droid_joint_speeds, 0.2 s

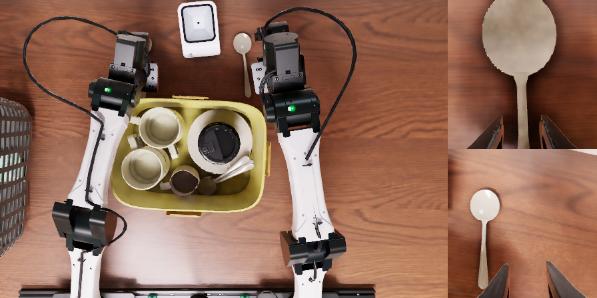R joints 9 146 144 -61 4 -3, 590 -169 137, 46 1 -89, 18 -98 9, 26. L joints -12 157 141 -56 -2 -8, 584 136 15, 31 -1 -95, -6 -100 0, 26. Camera 458 -52 1018, -7 -1 -100, 1 -100 1

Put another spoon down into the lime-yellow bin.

[-0.01, 0.15, -0.08, 0.08, -0.03, 0.31, 0.71, 0.00, 0.00, 0.00, 0.00, 0.00, 0.00, 0.71]
